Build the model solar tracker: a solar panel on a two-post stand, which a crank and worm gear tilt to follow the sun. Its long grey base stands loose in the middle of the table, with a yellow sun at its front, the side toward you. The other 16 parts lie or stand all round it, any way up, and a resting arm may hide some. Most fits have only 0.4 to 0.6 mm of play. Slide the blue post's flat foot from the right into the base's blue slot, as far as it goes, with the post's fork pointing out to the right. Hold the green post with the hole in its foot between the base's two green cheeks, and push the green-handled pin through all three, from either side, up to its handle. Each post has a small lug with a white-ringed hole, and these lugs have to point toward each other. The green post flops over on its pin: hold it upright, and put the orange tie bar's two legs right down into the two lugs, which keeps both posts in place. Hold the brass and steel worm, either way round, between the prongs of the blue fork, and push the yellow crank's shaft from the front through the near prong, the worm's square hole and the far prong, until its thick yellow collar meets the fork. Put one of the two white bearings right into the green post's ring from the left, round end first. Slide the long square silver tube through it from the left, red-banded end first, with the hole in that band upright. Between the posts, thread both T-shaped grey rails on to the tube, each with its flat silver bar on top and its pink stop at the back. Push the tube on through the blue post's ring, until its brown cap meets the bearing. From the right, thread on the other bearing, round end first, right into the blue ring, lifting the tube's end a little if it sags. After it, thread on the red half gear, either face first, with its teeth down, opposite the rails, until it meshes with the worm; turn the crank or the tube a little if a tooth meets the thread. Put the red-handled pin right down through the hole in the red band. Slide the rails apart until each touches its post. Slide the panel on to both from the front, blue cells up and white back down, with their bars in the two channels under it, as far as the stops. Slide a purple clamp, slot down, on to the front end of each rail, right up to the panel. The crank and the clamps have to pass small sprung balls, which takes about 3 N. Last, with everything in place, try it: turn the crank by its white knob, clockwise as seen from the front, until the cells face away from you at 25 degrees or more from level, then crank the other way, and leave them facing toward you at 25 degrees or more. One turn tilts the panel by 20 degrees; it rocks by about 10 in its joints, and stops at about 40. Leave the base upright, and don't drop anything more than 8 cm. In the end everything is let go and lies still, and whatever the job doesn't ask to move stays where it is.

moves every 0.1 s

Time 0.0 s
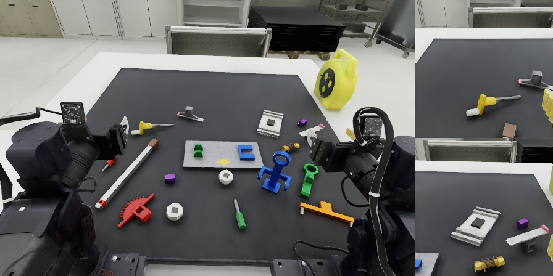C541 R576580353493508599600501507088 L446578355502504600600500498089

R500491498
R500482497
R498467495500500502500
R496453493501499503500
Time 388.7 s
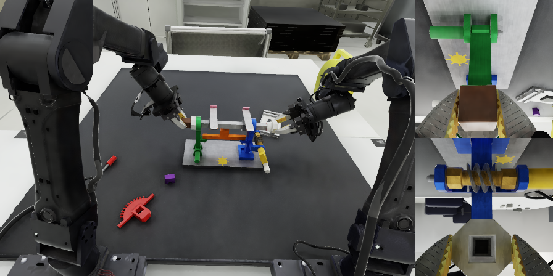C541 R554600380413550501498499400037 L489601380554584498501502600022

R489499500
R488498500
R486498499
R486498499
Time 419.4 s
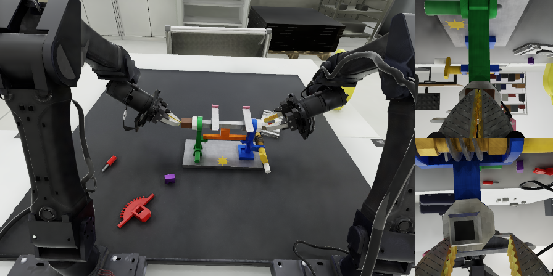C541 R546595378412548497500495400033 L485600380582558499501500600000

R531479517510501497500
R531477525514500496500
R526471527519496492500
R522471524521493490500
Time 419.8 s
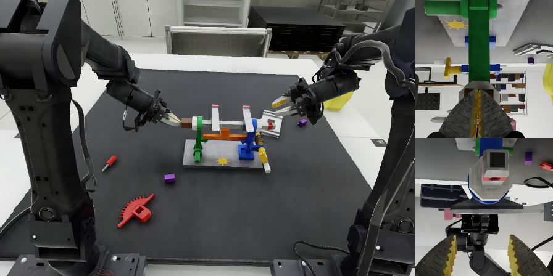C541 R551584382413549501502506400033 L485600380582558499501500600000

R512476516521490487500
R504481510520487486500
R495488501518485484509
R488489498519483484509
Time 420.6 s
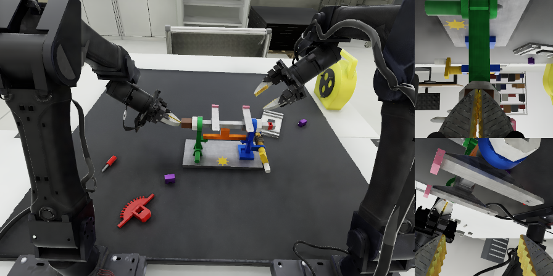C541 R538578378426567489540530413048 L485600380582558499501500600000

R483496492521482485505
R483498492521482486500
R483500488520482486500
R484505485518482486500
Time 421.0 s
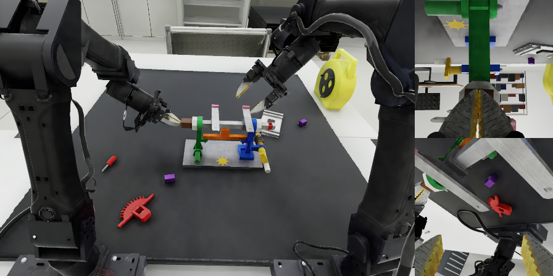C541 R526577372436576487561539431051 L485600380582558499501500600000

R484509486517482487500
R485510486518482487500
R486510487518482488500
R486510486519482488500
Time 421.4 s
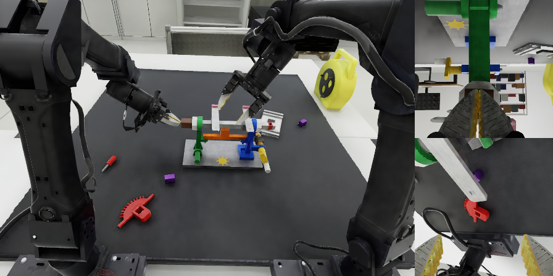C541 R516581364446583484578541452051 L485600380582558499501500600000

R487510488520482489500
R487511488520482489500
R488511488520483490500
R488511489520483491500
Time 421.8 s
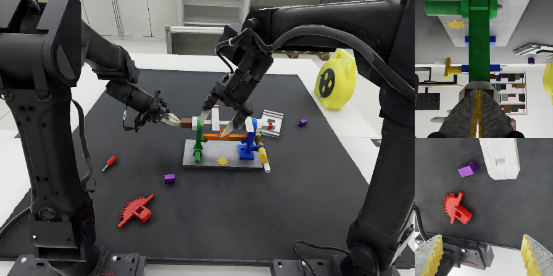C541 R506586355455588487588541478051 L485600380582558499501500600000

R488511490521483491500
R488510491521483492500
R488511492521483492500
R488511492522483493500
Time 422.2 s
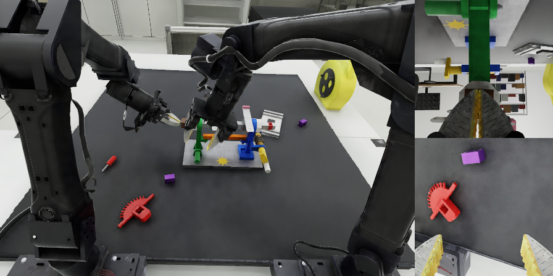C541 R497591346461592493592539504051 L485600380582558499501500600000

R488511493522483493500
R488511493522483494500
R488510494523483495500
R488511494523483495500
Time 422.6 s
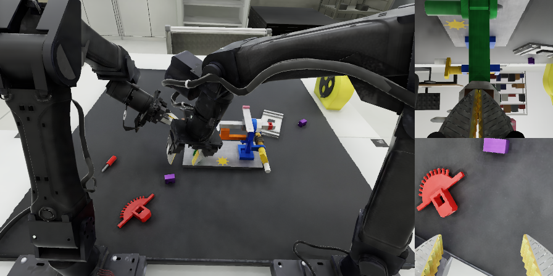C541 R489597337464593500589534531051 L485600380582558499501500600000

R488510493523484495500
R487511494524484496500
R486512494524484496500
R486512493524484497500
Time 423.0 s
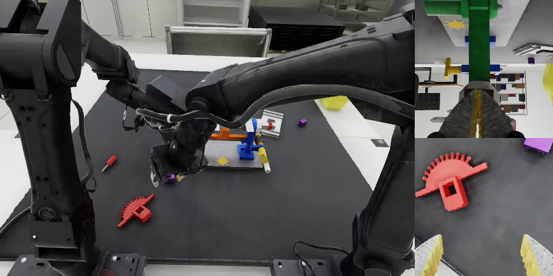C541 R481603328463592509579526555051 L485600380582558499501500600000

R486515494524484497500
R487519494523485496500
R494514503518491496500
R496519507516493495500
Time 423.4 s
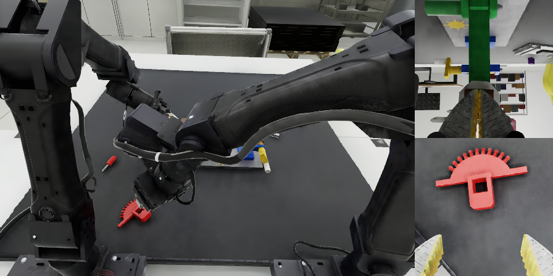C541 R475607320459589517567517572051 L485600380582558499501500600000

R495521509516495496500
R494523507515494496500
R497521507513495495500
R498518513511498496500
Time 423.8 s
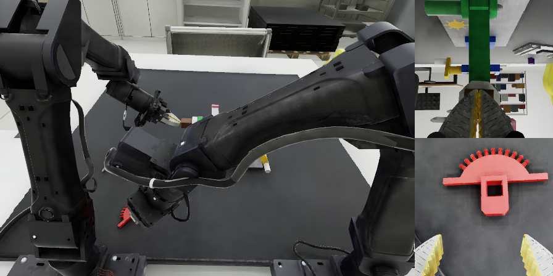C541 R471612317457588521560511579051 L485600380582558499501500600000

R499516516510500497500
R500515518509501497500
R501515517508501496500
R501513517507501496500
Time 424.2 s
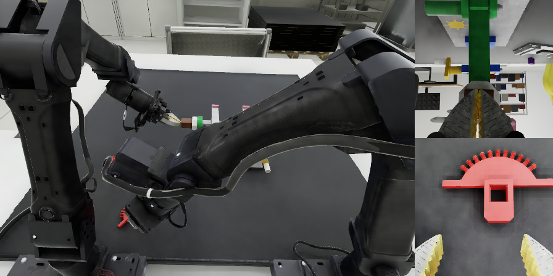C541 R470616317457587523558508581051 L485600380582558499501500600000

R500512517507502497500
R499511517507502498500
R500509516507502498500
R502508516507502497500
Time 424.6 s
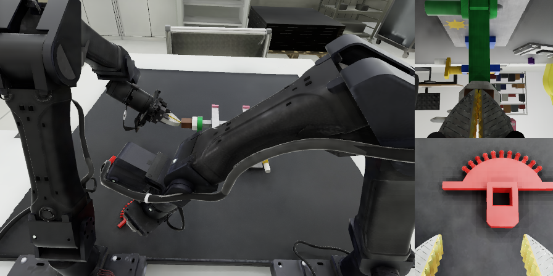C541 R469618317457587523557507582051 L485600380582558499501500600000

R504506517506502497500
R504505517506503497500
R503505517506503498500
R503505517506503498500
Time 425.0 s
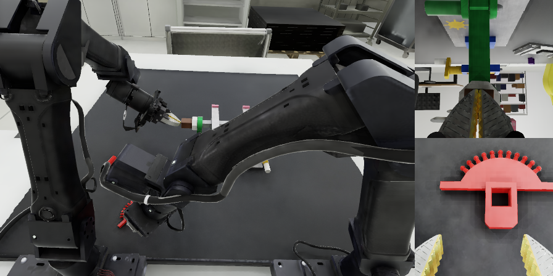C541 R469619317457587524557506582051 L485600380582558499501500600000

R503504515505503498500
R503502512503502498500
R502500508
R501498506
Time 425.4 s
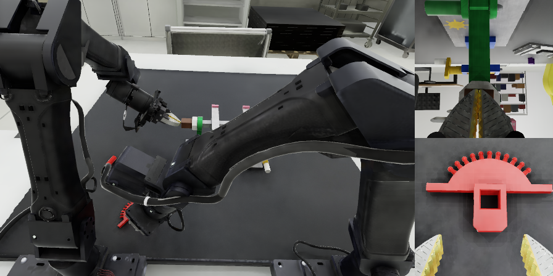C541 R470620319459587528558501581051 L485600380582558499501500600000

R500498504
R499498502
R499498501
R499498500
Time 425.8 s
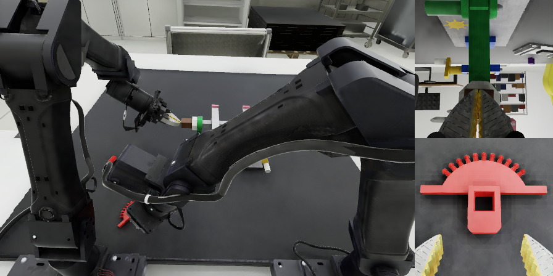C541 R470620320459587529559501581051 L485600380582558499501500600000

R498498500
R498499499
R498498499
R498498500
R498498500
R497498500
R498499499
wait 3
R497508503
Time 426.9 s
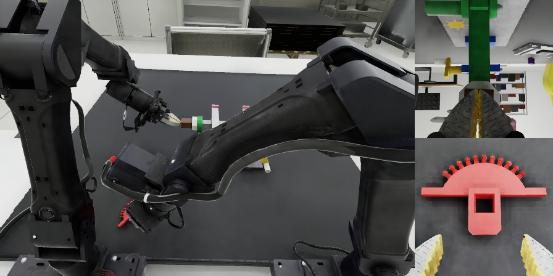C541 R469620320459587529559501581051 L485600380582558499501500600000

R496514506500501500500
R495515507
R494512507
R492508506
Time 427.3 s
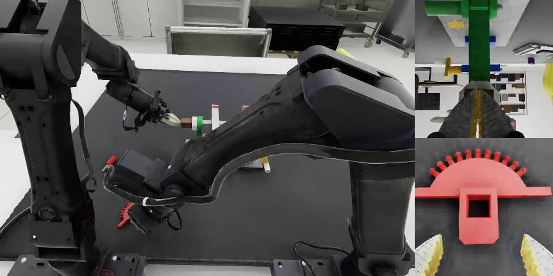C541 R469625322461587529560500580051 L485600380582558499501500600000

R492506505
R493506503
R493506503
R493506503
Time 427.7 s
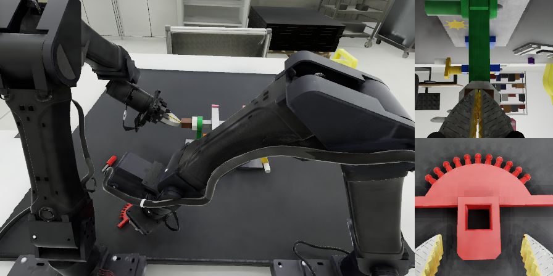C541 R467628323461587529560500580051 L485600380582558499501500600000

R493506504
R495504503
R495501502
R496499501
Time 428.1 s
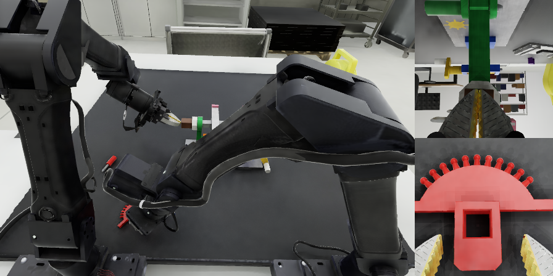C541 R467629324461587529560500580051 L485600380582558499501500600000

R496499501
R497499501
R497499501
hold
hold
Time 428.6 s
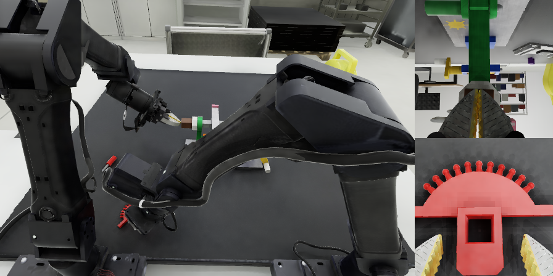C541 R466629324460587529560501580051 L485600380582558499501500600000

R500500500500500500460
R500501500500500500460
R500500500500500500469
R500500500500500500473
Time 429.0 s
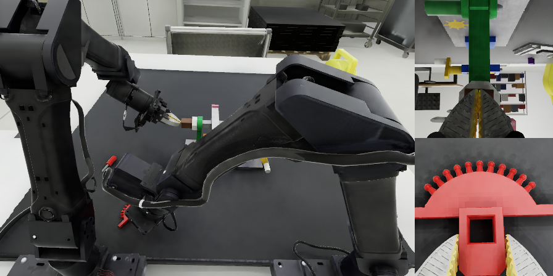C541 R466629324460587529559501580028 L485600380582558499501500600000

R500500500500500500473
R500500500500500500473
R503494499
R505488499
R509478499
R513468498
R509469499
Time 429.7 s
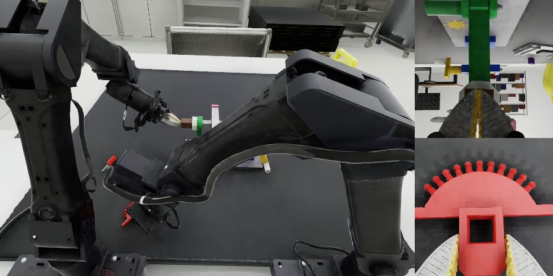C541 R468626324461588529559500580028 L485600380582558499501500600000

R505475500501500503490
R506487499
R507493498
R507492498
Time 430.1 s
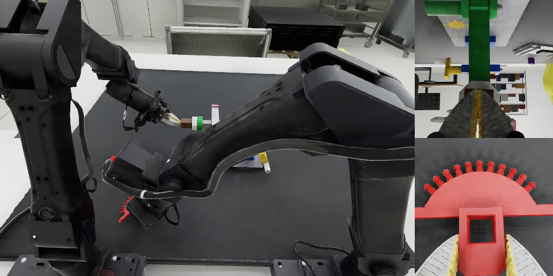C541 R468623324460587529559501580028 L485600380582558499501500600000

R507492498
R505493499
R503495499
R502499499
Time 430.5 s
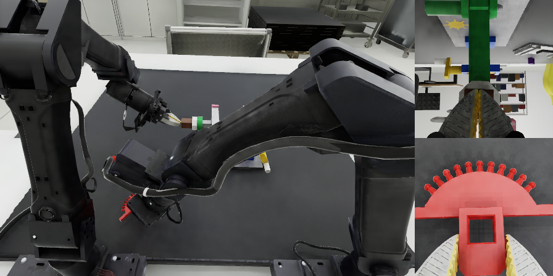C541 R469621324459586529559501580028 L485600380582558499501500600000

R502501499
hold
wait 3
R503487501
R506474502
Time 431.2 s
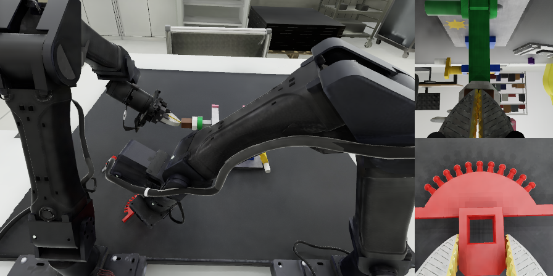C541 R471620323462588529559500580028 L485600380582558499501500600000

R509456508500501502490
R510444515499503503490
R511438523498505504490
R509435527498506506490
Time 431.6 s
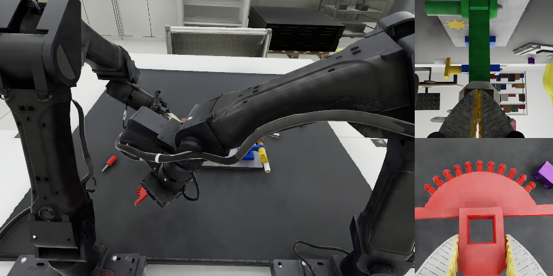C541 R480605327466590528563500577028 L485600380582558499501500600000

R512438532497508506490
R515443535496509505490
R519449539495511505490
R521454541494512505490
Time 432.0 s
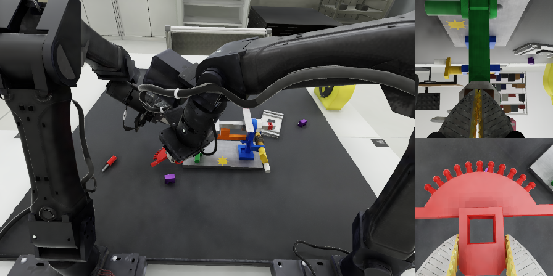C541 R490589339471592527573503568028 L485600380582558499501500600000

R519461537493512506490
R516467534494511506490
R514472530494510506490
R515476530494511506490
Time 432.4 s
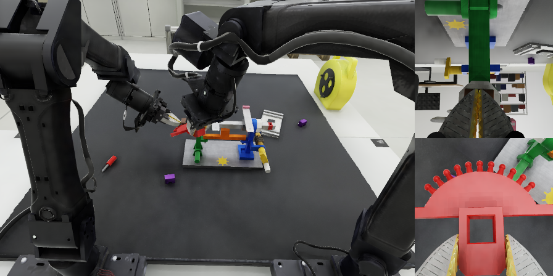C541 R499581349473593525582508557028 L485600380582558499501500600000

R517480531493512506490
R516485530492512505490
R517489530491513505490
R518493531490514505490
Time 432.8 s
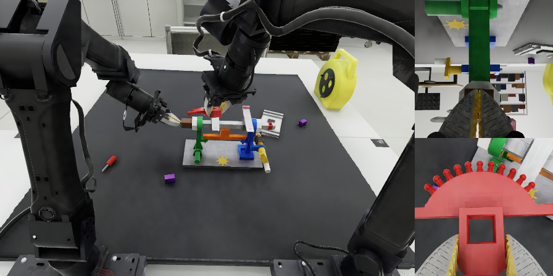C541 R508574358473594522588515544028 L485600380582558499501500600000

R515497527491513504490
R516497528491513505490
R519498528490514506490
R515500525491513506490
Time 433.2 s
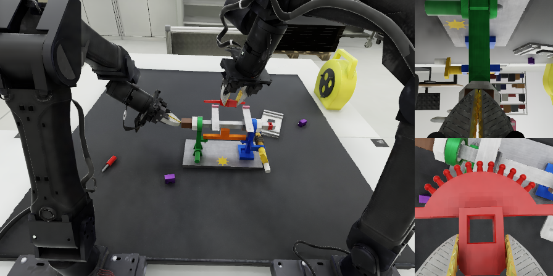C541 R518573366474595517594520528028 L485600380582558499501500600000

R516501525491514506490
R519502525489515507490
R515502522491513506490
R517504522491514507490
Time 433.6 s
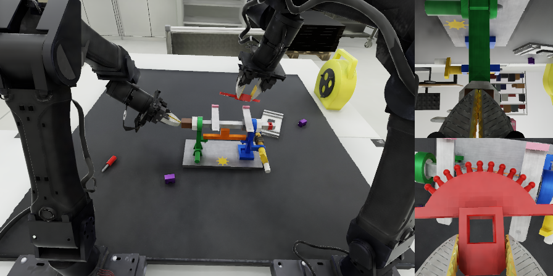C541 R528572373473595513596526509028 L485600380582558499501500600000

R520505522490516507490
R514504519492513506490
R516506519491514507490
R519506518489515508490
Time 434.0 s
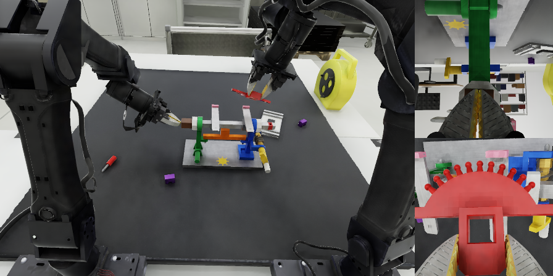C541 R535573377471595509595530495028 L485600380582558499501500600000

R525508520488519509490
R527509521488520509490
R524510517487520510490
R523509516487520511490
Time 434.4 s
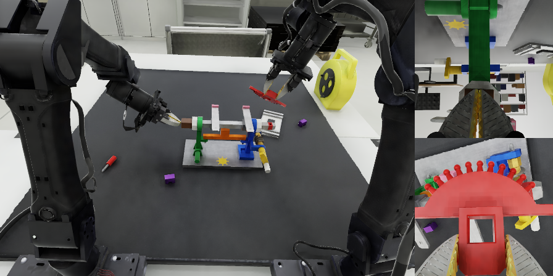C541 R546575381466594504590533471028 L485600380582558499501500600000

R522510514487520511490
R521510513487520511490
R519511511487520512490
R519511511487521512490
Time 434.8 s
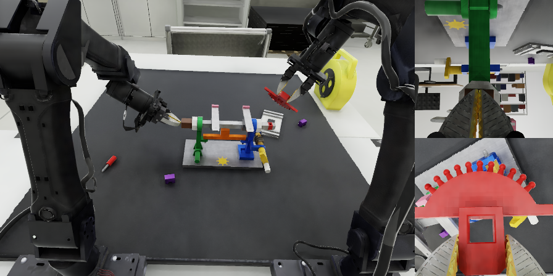C541 R557577383458591501576536446028 L485600380582558499501500600000

R517512509486521512490
R516513507486521512490
R515515506485521512490
R514516504484521513490
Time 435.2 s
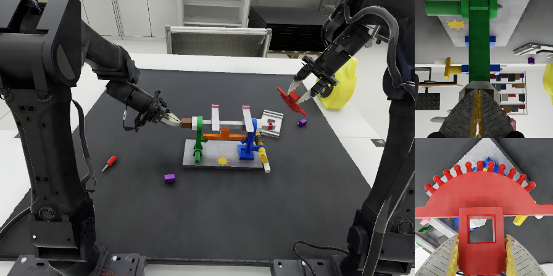C541 R564578385450587501560536428028 L485600380582558499501500600000

R512520501482520513490
R510521501482520514490
R508521500482520514490
R507520500482521514490
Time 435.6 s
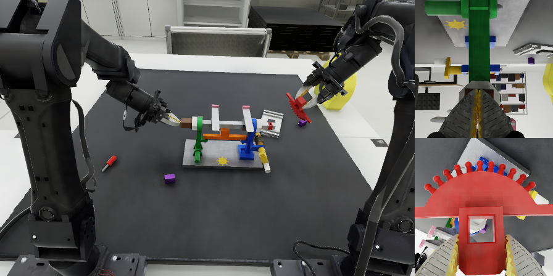C541 R570582384441581500540529413028 L485600380582558499501500600000

R504520500482521514490
R502521500482521514490
R497522501483521514490
R494523501483521514490
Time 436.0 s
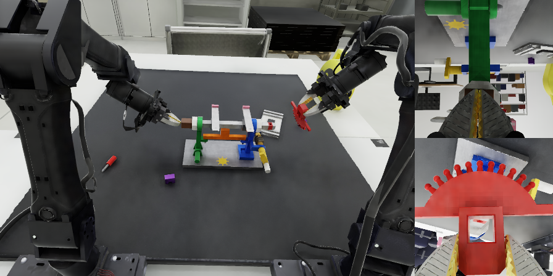C541 R571587382433575501520518404028 L485600380582558499501500600000

R485522499483519514490
R480518498485516512490
R478513498487513511490
R481506500491510509490
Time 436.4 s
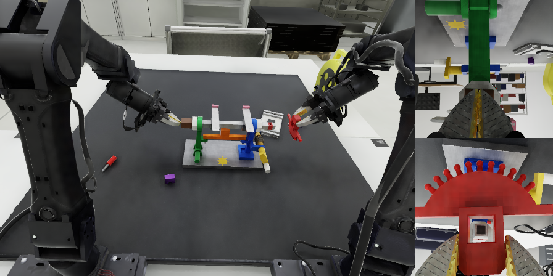C541 R569594380428569501505506400028 L485600380582558499501500600000

R479501501494506507490
R479499501497504505490
R481499501498503505490
R483499500498502504490
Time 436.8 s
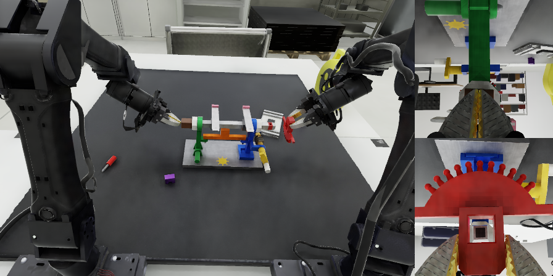C541 R564596380426567501499501400028 L485600380582558499501500600000

R484500500498502504490
R483500500499501504490
R483499500499501504490
R486498501499501504490
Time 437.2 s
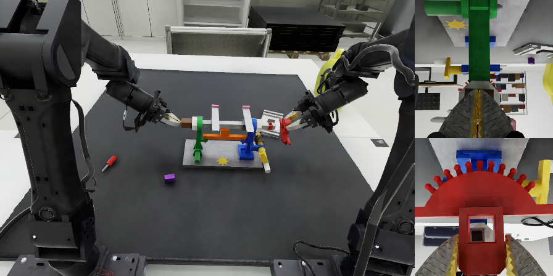C541 R562597379425566501498500400028 L485600380582558499501500600000

R489498502499501504490
R491497503500501503490
R492498503500500503490
R492498502
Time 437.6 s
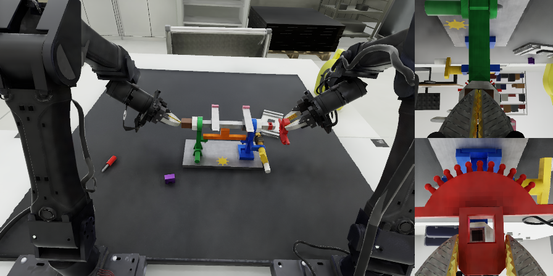C541 R561597379425566501498499400028 L485600380582558499501500600000

R492497502
R493498502
R496499502
R498500502
